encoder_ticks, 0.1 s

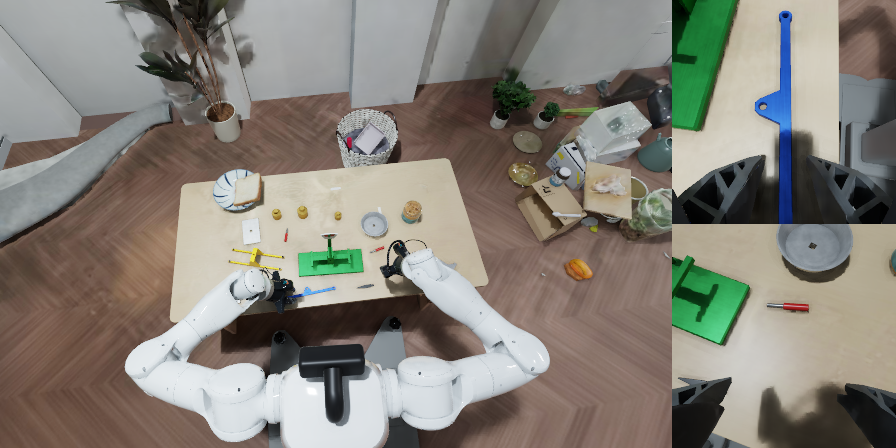R joints -66 -21 54 -121 103 58 -39, 402 -235 124, 40 15 -91, 37 -93 0, 79. L joints 54 -27 -26 -108 -21 31 -44, 337 133 27, 8 -49 -87, -99 -16 0, 30. Camera 1 -6 1289, 44 -2 -90, -5 -100 0
1294,1814,2662,671,3216,2711,1606,79,2668,1745,1749,824,1811,2402,1545,30

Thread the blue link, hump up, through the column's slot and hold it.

1294,1814,2662,671,3216,2711,1606,79,2672,1731,1755,834,1817,2403,1554,30
